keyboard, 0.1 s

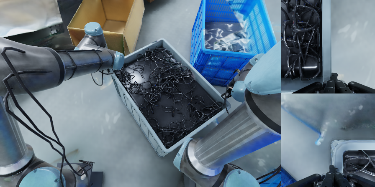R 441 771 360, 0 100 0, -85 0 -53, 0. L -227 774 564, -1 100 -1, -84 -1 -54, 0. Camera 1126, -3 89 45, 100 3 0

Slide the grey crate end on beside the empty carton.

R> a1 s2 L> d1 w2
